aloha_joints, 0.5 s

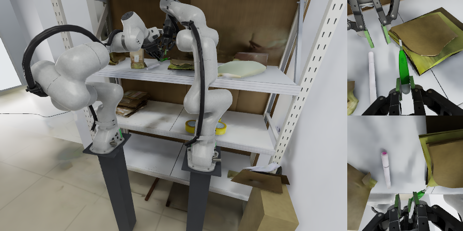R joints 33 19 -6 -60 27 56 38, 399 42 522, -52 13 -85, -4 -99 -13, 30. L joints 2 -78 -36 -152 -41 126 8, 293 32 495, 68 -25 -69, -34 -94 1, 20. Camera -785 -302 681, 86 19 -47, 22 -98 0
[0.028, -1.358, -0.633, -2.661, -0.715, 2.203, 0.132, 0.23, 0.574, 0.332, -0.108, -1.043, 0.469, 0.981, 0.670, 0.34]

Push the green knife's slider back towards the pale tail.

[0.133, -1.330, -0.664, -2.629, -0.704, 2.174, 0.094, 0.00, 0.588, 0.364, -0.119, -0.993, 0.467, 0.953, 0.802, 0.35]
